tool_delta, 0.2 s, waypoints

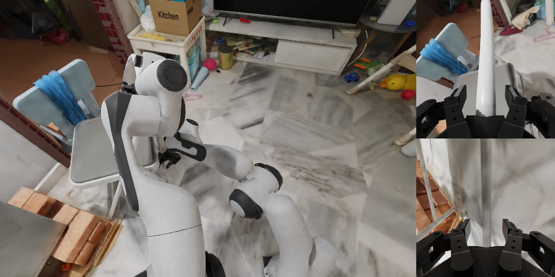R -301 995 532, -57 76 -33, 73 65 23, 47. L -267 462 540, -55 61 57, 83 50 26, 55. Camera 1193, -4 81 58, 100 5 0

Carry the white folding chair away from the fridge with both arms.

R501502498499500500501 L502499497500500500499
